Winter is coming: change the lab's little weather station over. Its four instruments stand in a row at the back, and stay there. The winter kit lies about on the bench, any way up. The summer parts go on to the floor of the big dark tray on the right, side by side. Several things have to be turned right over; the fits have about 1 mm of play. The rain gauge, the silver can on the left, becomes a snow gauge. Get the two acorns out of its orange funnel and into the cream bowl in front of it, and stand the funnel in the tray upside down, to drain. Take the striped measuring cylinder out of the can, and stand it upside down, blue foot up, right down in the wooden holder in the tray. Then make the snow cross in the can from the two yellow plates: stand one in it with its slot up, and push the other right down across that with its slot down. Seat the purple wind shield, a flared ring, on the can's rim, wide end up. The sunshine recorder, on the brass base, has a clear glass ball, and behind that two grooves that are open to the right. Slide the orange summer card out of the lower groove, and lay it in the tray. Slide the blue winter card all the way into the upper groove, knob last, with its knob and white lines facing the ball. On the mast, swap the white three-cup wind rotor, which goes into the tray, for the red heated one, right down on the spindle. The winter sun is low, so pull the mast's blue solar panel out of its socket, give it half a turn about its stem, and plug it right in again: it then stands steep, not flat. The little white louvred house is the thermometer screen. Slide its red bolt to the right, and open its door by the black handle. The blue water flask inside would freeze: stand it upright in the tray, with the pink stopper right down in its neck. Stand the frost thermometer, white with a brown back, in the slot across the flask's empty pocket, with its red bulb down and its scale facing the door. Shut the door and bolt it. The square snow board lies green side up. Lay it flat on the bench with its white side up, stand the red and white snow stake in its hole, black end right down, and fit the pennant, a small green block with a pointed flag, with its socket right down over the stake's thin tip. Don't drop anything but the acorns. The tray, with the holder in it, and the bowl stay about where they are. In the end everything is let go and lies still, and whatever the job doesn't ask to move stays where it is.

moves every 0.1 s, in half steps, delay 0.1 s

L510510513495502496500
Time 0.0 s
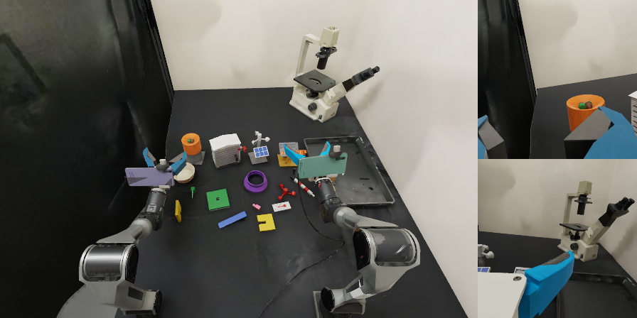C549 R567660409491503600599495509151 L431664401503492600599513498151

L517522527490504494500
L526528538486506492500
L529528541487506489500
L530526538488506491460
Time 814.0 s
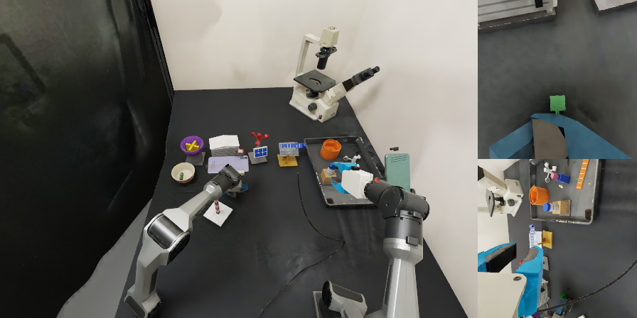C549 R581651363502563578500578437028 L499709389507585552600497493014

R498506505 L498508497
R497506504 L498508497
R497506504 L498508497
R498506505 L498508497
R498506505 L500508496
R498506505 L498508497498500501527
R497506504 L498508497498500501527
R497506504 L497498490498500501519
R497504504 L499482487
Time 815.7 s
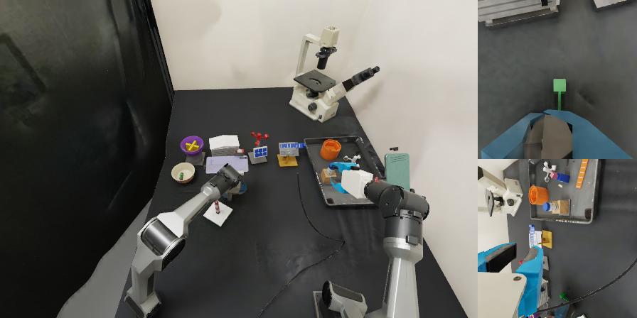C549 R581651363501563578500578437028 L497703383505586550600498493040

R499504503 L504480495
R499504503 L503480496
L503480496
L503480498
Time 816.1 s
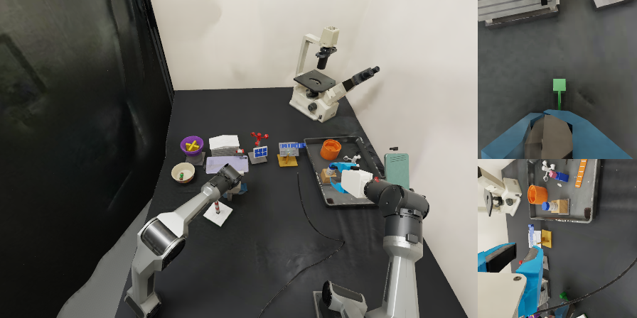C549 R581651363501564577499577436028 L497703383505586550600498493040

L503480498
L503480496
L503480496
L503482496
L503482496
R490506503497502506500 L496464489500500496500
R479512507495506512500 L487450480
R468520509491510521500 L468434475499498489500
R462526510489514526500 L450426473498496485500
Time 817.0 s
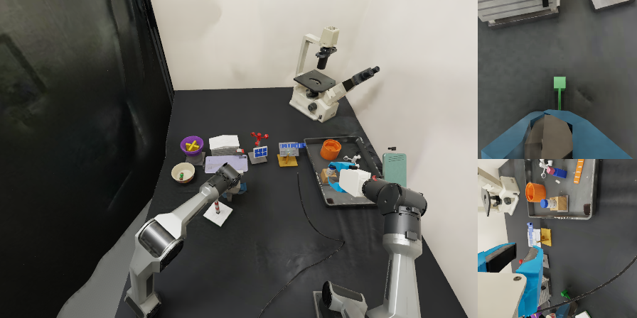C549 R580652364499564577497577436028 L497701382506586550600498493040

R470524508489514522500 L450438475499496487500
R470524508489514522500 L444444476498494485500
R470524508488516520500 L440446474500494484500
R468526509488518520500 L437444473501494481500
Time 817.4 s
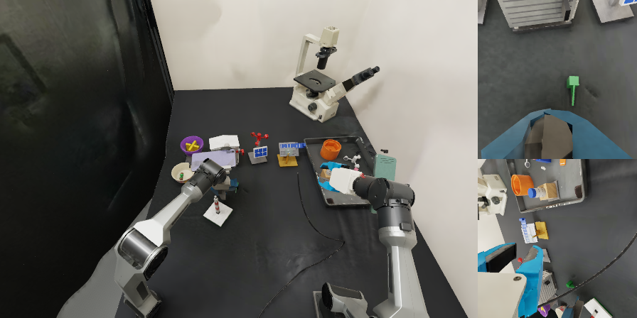C549 R573657366495569572480570432028 L488690379511585551599489497040

R466526509488520520513 L436440471504494479500
R466526509488520520513 L437438473506494478500
R468524509490520519506 L441438476508494477500
R469524510489520517500 L444436476511494478500
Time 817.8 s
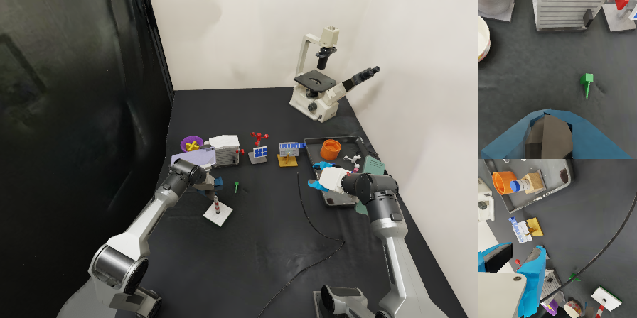C549 R566662367494573568464562430040 L476682374517584552598479502040

R467524511489522517500 L443434475513494479500
R469524510490522515500 L443434475516492480500
R469524510492522514500 L443434475519492480500
R470524512492522514500 L443434475522492481500
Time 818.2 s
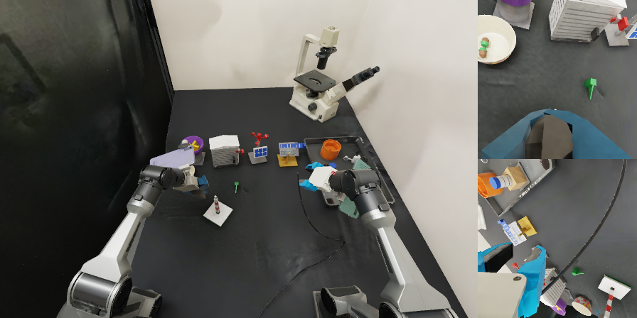C549 R560666369494577564450553431040 L465674370522578558595469505040

R470522512493522513500 L444434476523492483500
R468520513495524512500 L444434476525490484500
R467520514494524510500 L444432476526490485500
R469518515496524509500 L445432475527490487500
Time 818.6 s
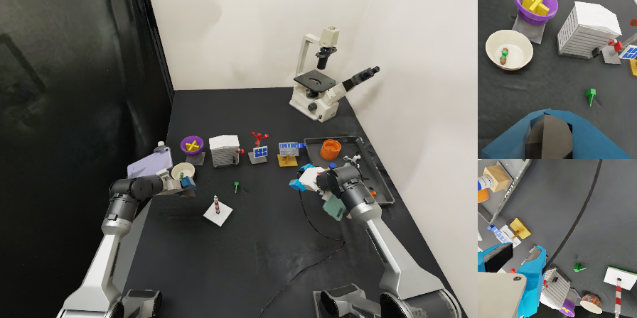C549 R554671370495580560438545436040 L454665366524569568591460508040

R464520518497526511500 L445430475531488490500
R460522518497528511500 L444430474532486491500
R469516515498524508500 L460444481525490495500
R464516518500526509500 L469450485523492496500
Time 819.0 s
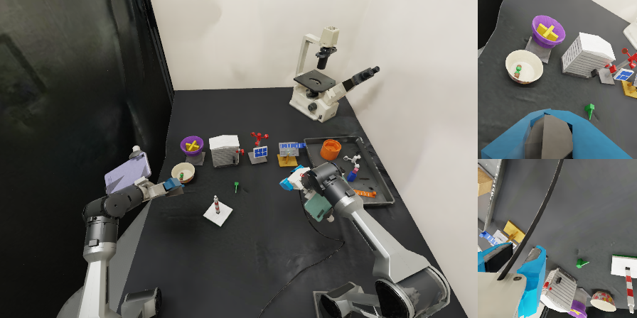C549 R547676372498582557426538444040 L443656361522558579589454509040

R458520519502528508500 L472452486521492497500
R447524520504532511500 L474458487520492498500
R442526523505534513500 L483462489518494499500
R436524524510534513500 L493472495513498499500
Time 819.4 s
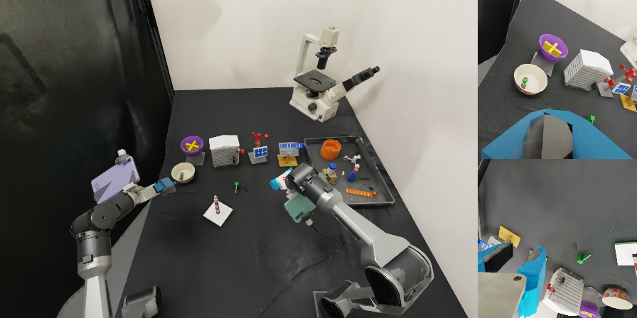C549 R539681374503583556416532457040 L438651359518551584588453510040

R430520527512534514500 L499478498509500500500
R426518527516532516500 L502480499506500499500
R425518526517530518500 L503482501506500499500
R421518523520528519500 L503482501
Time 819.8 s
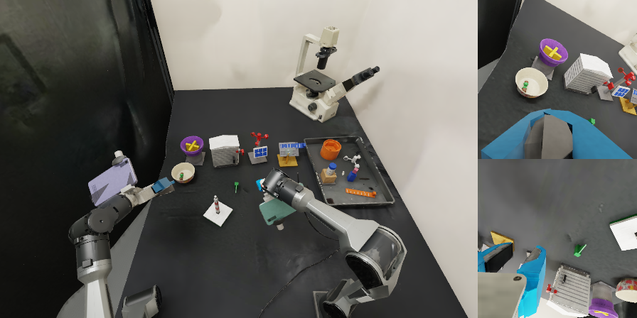C549 R528688377509581557407527476040 L437651359517549586588453509040

R418518520520528519500 L502482499
R441506517515518515500 L502482499
R440508515516516516500 L504482500
R434512514517516518500 L504482500
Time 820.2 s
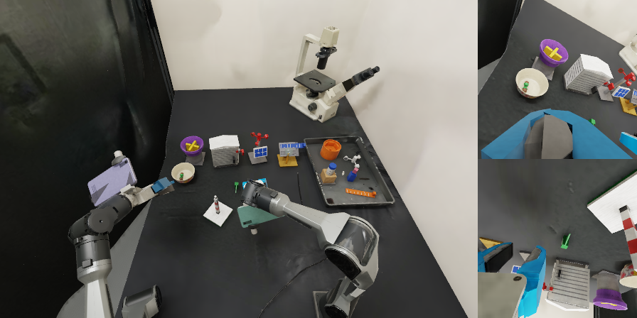C549 R517693378511578561402519492040 L437650359517549586588453509040

R443510513515514515500 L504482500
R438512512515512515500 L504482500
R441512512515510515500 L504482500
R444512510515508515500 L504482500
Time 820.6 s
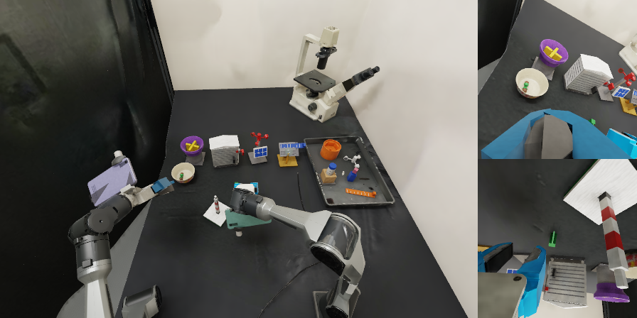C549 R508698379511575565401512503040 L437650359517549586588453509040

R459502509510504510500 L504482500
R466500509509502509500 L504482500
R470500512510500506500 L504482500
R472504511510500506500 L504484500
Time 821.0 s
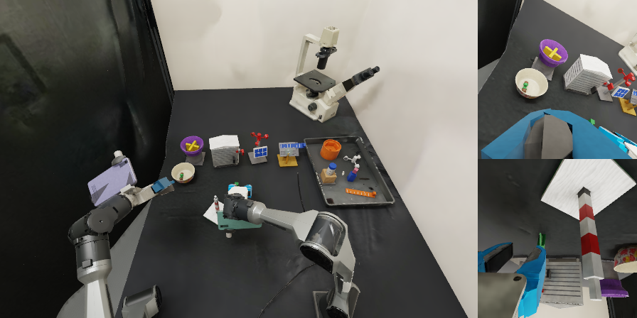C549 R503701380510574567401506508040 L437650359517549586588453509040

R472502511507500505500 L502488499
R475500509506500503500 L500490500
R479494507505498502500 L498492501
R484494509507496501500 L498494501
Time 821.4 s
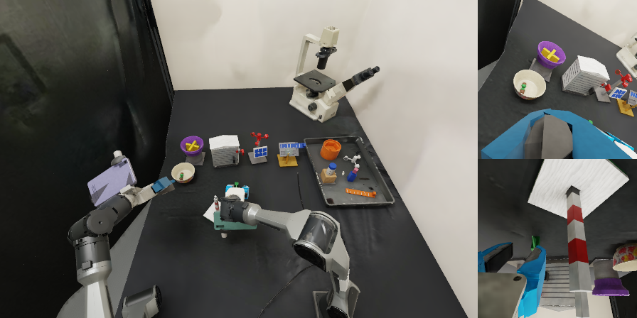C549 R500704381509573568401502512040 L438649358518547586587452508040

R486496512507496501500 L500494500
R488498516507498501500 L501494502
R492498511 L501494502
R493494508 L500494500
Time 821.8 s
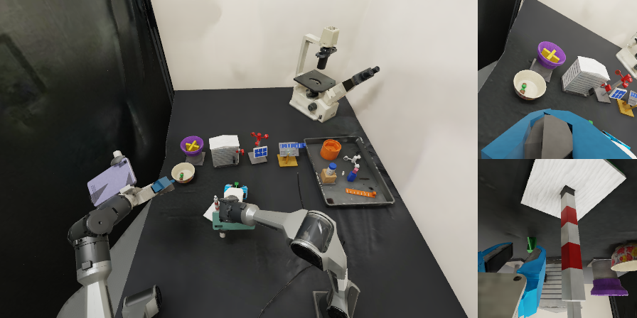C549 R499706382509572569401501512040 L437649358518547586587452508040

R493488508504496500500 L500494500
R493484508504496500500 L501494502
R492484507504496500500 L501496502
R494486506504496500500 L501494502
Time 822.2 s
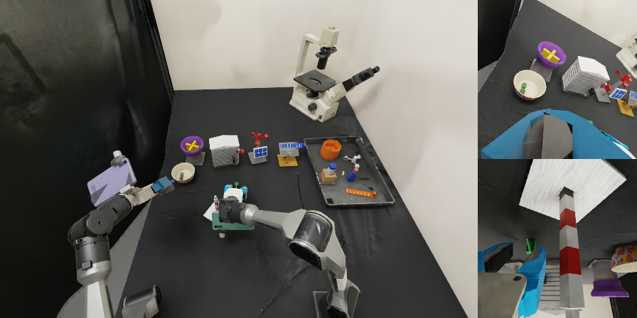C549 R498707382509572569401500512040 L437649358518547586587452508040

R496486505 L500494500
R497486506 L500496500
R498486505 L500496500
R498486505 L500496500
